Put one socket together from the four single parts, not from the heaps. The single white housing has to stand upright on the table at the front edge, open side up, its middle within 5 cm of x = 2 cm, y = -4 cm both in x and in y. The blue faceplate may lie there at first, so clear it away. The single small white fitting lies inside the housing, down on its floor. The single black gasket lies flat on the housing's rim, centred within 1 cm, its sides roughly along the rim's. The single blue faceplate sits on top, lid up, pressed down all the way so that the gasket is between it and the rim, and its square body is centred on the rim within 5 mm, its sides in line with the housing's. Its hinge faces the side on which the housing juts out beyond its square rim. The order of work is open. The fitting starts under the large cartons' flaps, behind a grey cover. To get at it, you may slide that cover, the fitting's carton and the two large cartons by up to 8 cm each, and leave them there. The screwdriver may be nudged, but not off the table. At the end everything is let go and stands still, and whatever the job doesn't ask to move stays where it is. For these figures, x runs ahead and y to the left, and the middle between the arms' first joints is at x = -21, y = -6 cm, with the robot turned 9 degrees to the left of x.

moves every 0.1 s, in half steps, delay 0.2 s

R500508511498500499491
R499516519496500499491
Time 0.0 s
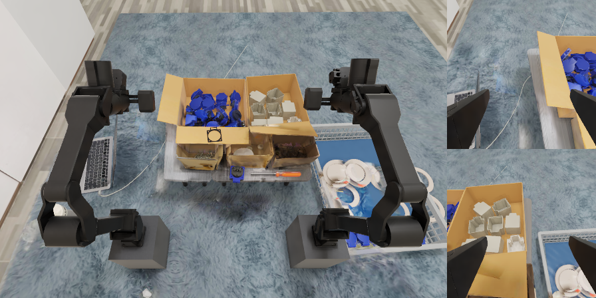C557 R581640391498563577600502501086 L429643389501565576600500499086

R499516525496500500500
R499514525496500500500
R499514525496498499500
R499516525496498499500
R499514525496500499500
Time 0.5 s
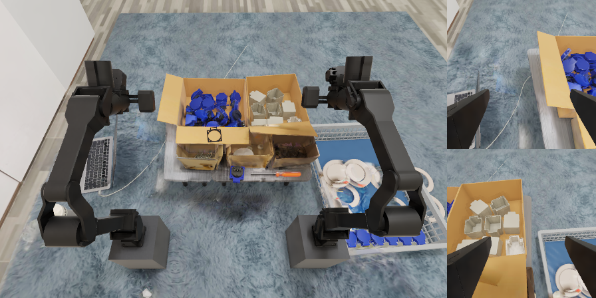C557 R581644396498567574600502501077 L429643389501565576600500499086

R498514523496500500500
R500514523496500500491
R499516525496500499491
R499516525496498499500
R499514525
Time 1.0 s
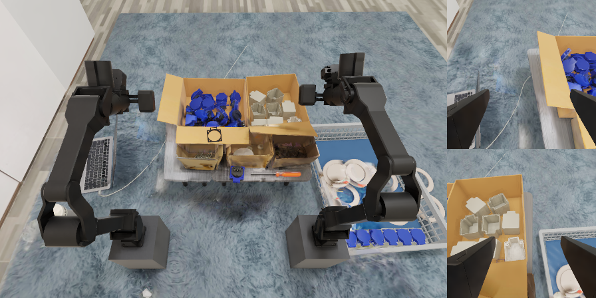C557 R581649402498570571600502501067 L429643389501565576600500499086

R499514525496500500500
R499516525
R499514525496500499500
R498514523496498499500
R498514523496498500491
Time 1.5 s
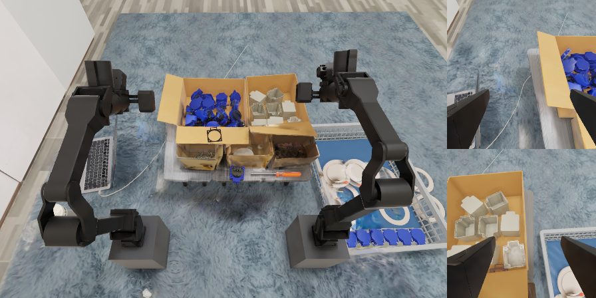C557 R580654408498573568600502502069 L429643389501565576600500499086

R500516523496500500491
R499516525496500499500
R501516526496500499500
R501516526496500499500
R499516525496500500500
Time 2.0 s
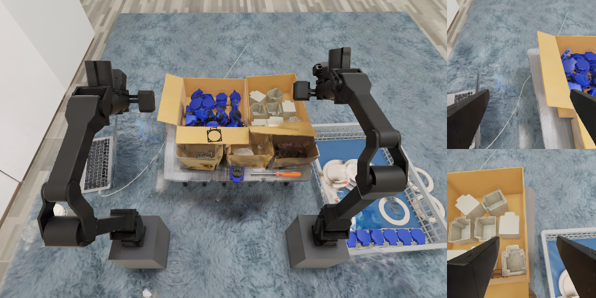C557 R580658414498576565600501502060 L429643389501565576600500499086

R497514526496498500500
R499514525496498499500
R500516523496500499491
R498518523496500499491
R500518523494498500500
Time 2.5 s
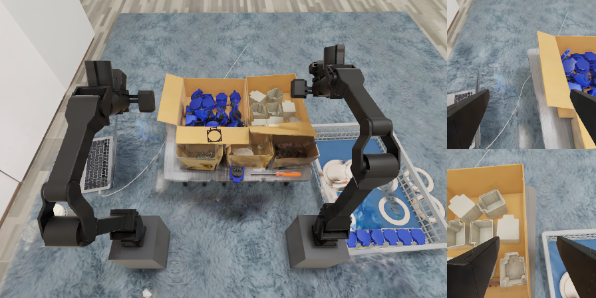C557 R580662419498578562600501502051 L429643389501565576600500499086

R500516523
R500518523496500500500
R497518525496500499500
R499518525496500499500
R499510519
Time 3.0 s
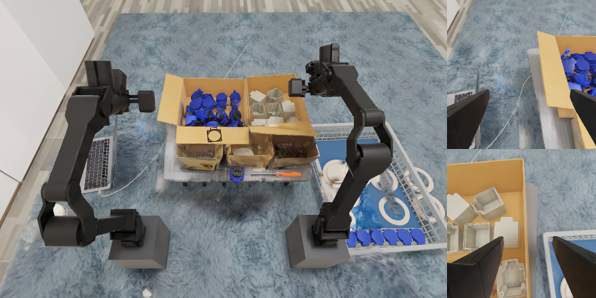C557 R580668425498581558600501502051 L429643389501565576600500499086

R501514515496500499500
R501520515
R501522515497498501500
R501522513
R501518513498500499500
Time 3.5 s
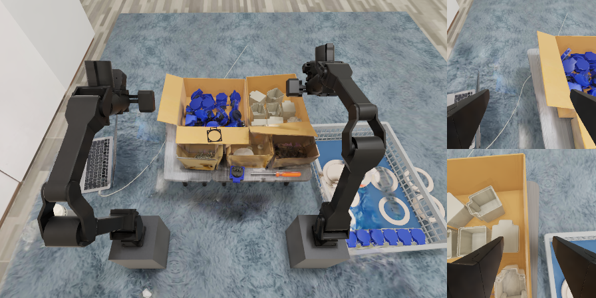C557 R580673429498583556600501502051 L429643389501565576600500499086

R500516513
R500514513
R503514510498500499500
R501512509
R502510507
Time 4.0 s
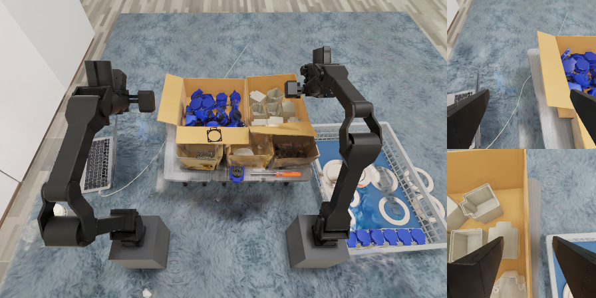C557 R580677431498584554600501503051 L429643389501565576600500499086

R500510504
R503510503498500499500
R502512505
R502508505
R500506504
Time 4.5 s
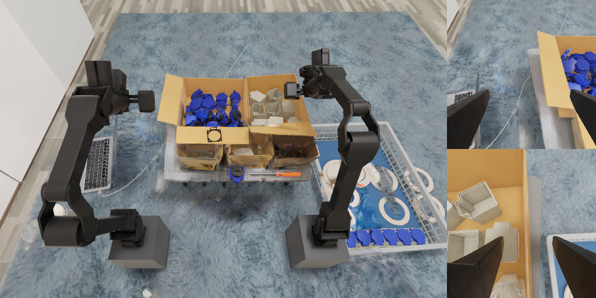C557 R580680432498585553600501503051 L429643389501565576600500499086

R500508504
R500508504
R501510503498500499500
R501508503
R502506507
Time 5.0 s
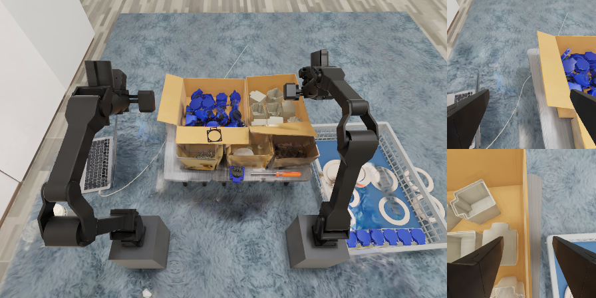C557 R580682433498585553600501502051 L429643389501565576600500499086

R500508504
R500508504
R501504503
hold
hold
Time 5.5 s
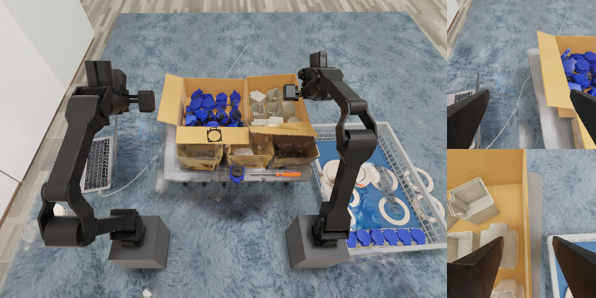C557 R580684433498585553600501502051 L429643389501565576600500499086

hold
R500500500498500499492
R502500501497500501492
R499498502499500502485
R499498502502500501485
R500500500500500500485
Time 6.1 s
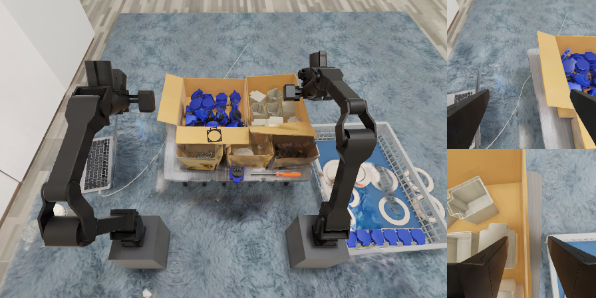C557 R580684433498585552600501502027 L429643389501565576600500498086

R500500500500500500487
R500498500500500500486
R500500500500500500496
R500500500500500500494
hold
